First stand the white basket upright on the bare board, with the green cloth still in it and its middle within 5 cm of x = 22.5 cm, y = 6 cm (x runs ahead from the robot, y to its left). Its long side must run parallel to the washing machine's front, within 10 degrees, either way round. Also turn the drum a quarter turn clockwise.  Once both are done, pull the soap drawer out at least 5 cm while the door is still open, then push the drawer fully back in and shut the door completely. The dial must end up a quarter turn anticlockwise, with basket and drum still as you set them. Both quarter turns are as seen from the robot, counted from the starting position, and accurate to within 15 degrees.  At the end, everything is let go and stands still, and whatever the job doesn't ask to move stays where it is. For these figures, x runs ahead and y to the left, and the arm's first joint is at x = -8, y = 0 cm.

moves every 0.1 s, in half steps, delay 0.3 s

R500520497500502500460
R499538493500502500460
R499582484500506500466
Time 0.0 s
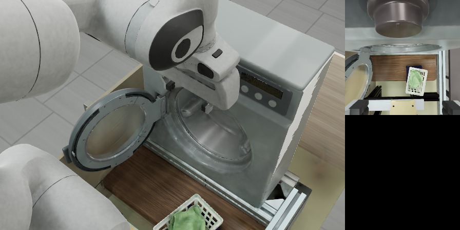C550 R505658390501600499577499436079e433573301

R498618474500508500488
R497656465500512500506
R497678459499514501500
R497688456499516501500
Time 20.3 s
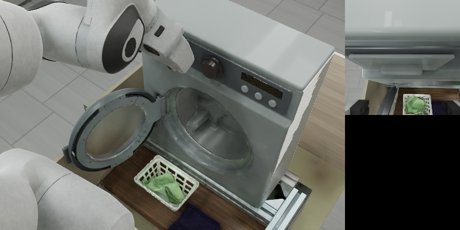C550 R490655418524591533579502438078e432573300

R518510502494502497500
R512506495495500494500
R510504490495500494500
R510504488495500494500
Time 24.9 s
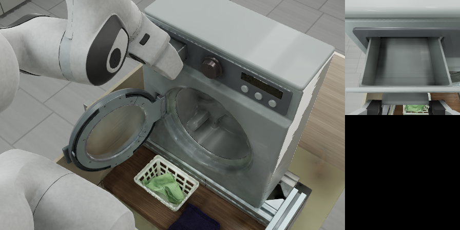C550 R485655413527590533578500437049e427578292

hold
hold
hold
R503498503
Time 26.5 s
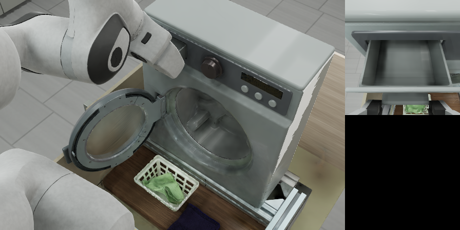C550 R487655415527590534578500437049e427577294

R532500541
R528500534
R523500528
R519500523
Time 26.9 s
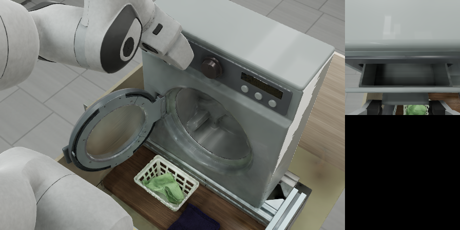C550 R491655420526591533578500437049e430573302

R516500520
R515500519
R513500517
R511500512
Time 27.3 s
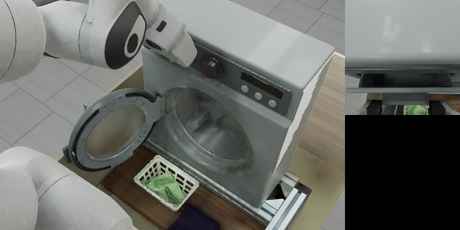C550 R492655422526591533578500437049e432571305

R505500506
hold
hold
hold
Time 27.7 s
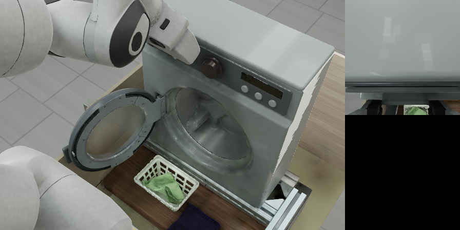C550 R494655424527590534578500437049e433571307

R495500494500500500525
R489500485500500500525
R474506469499500501515
R458512452496500504500
R442514431491500505500
R425516414487500509500
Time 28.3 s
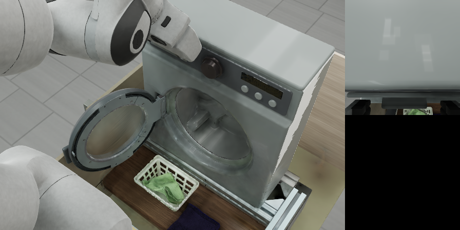C550 R495654424528589535578500437075e432571307

R415518434485500514500
R408518460484500518500
R384534493476502525500
R359548519471502530500
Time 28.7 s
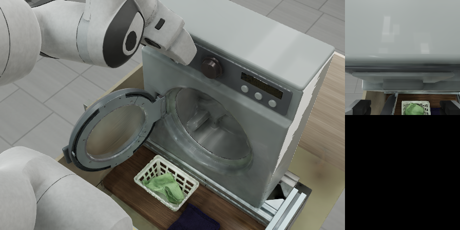C550 R491653419528591532578498438074e430573302

R337570539465502533500
R327586551463500534500
R341618543465500533500
R359642533466502531500
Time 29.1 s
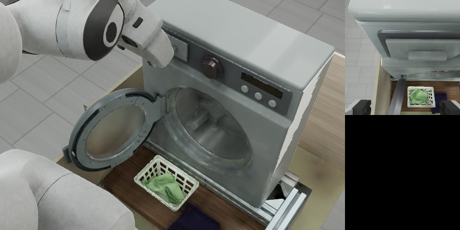C550 R478655419521595524578498437074e430574300

R408642504472502526500
R448632482481502520500
R485596454485502516500
R504562434490504512500
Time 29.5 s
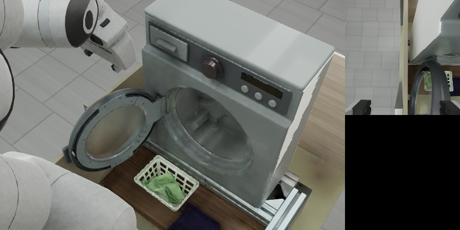C550 R456671427509599509579498438074e437568315

R526534410490502510500
R541518397493500510500
R561512386491498508500
R574508380491496508500
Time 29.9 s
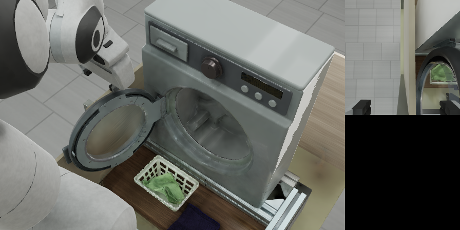C550 R458682423504600504577499437073e442566323

R588506392496496504500
R599506403500496500500
R605508422507496493500
R606508438513496488500
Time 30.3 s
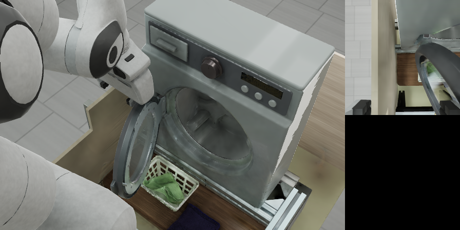C550 R469683414502600502577500436073e441567318

R595512458522494482500
R583514472526494478500
R564514484523494478500
R553518492522494480500
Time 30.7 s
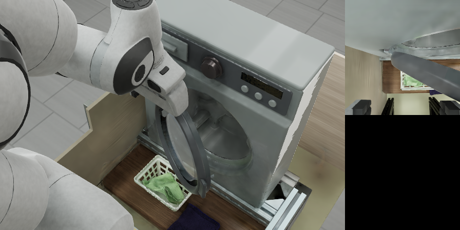C550 R490681407508599510576500435073e440567315

R537520499513494488500
R525522501507494493500
R518522505
R517518509
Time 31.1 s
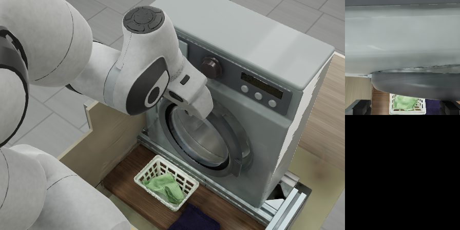C550 R501680408519595523576500436073e441567317

R514514509
R514510509
R511508509
R511506509
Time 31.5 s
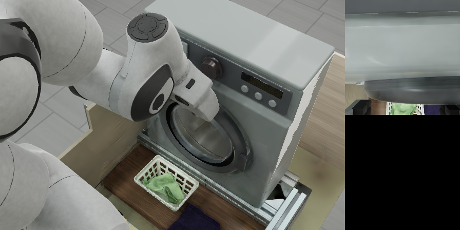C550 R503682408521594525576500435073e443566320

R511506509
R511506509
R511506509
R511506509
R511506509
R511506509
R511506509
R511506509
R511506509
R500506497497494503500
R489506483496494504500
R487484468499494514500
R483464455505494523500
R492430453525494539500
R493404454543494550500
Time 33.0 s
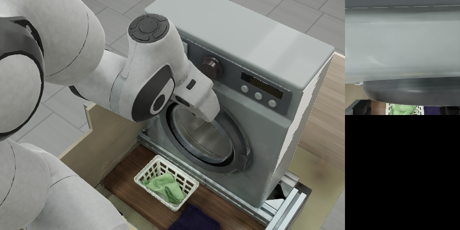C550 R504682408521595525576500436073e443567319

R493390466562496555500
R487390474573496558500
R479406492577500551500
R476422509579504547500
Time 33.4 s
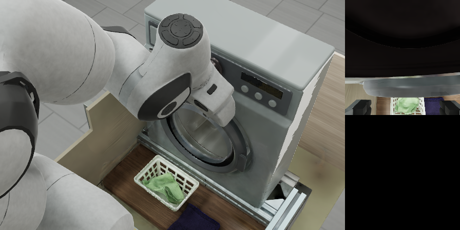C550 R510673402508593536573519435073e445569306

R468446519565502538500
R465466524551502529500e550552421
R459484524533498518500e536534450
R457498521519494512500
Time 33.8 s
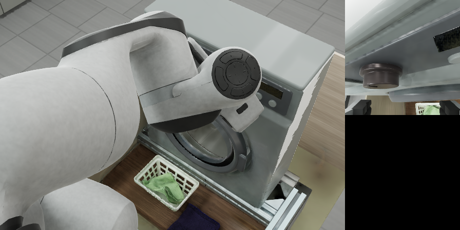C550 R517658399495574567562555444073e448577285

R455508517511492509500
R456512514508492509500
R457512513507490507500
R457512513507490507500
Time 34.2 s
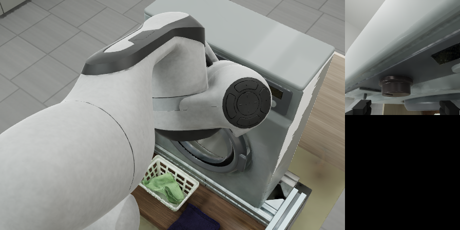C550 R517653400493562578556567451073e452581278

R460510510505492506500
R472508505504494504500
R484502501
R496500498
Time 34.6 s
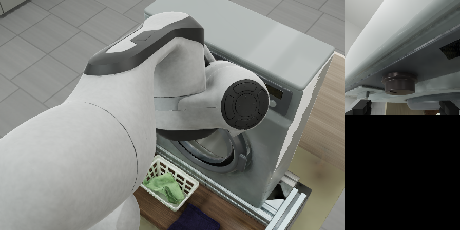C550 R514654402489561579555569454073e453582277

hold
hold
hold
hold
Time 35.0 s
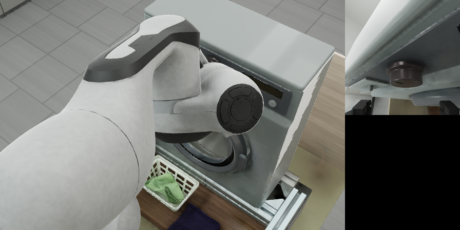C550 R512655402488559580555571456073e454583276

hold
R514502515503506497490
R526502528506510495490
R531504537506510495500
R531504542503508494505
R527502532502504496500
